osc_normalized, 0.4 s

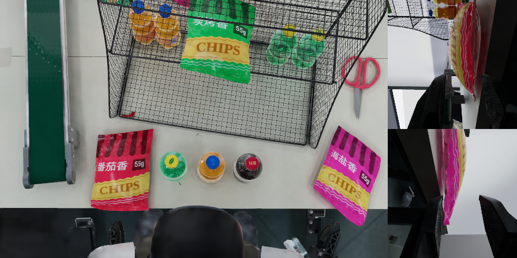R 73 -323 25, 91 -41 0, 0 -1 100, 33. L 62 182 29, 100 -1 0, 0 -1 -100, 32. Camera 79 7 995, 22 1 -97, 3 -100 0

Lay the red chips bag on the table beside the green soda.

[0.000, 0.000, 0.000, 0.000, 0.000, 0.000, 0.21, -0.019, 0.004, 0.003, 0.000, 0.000, 0.000, 0.21]
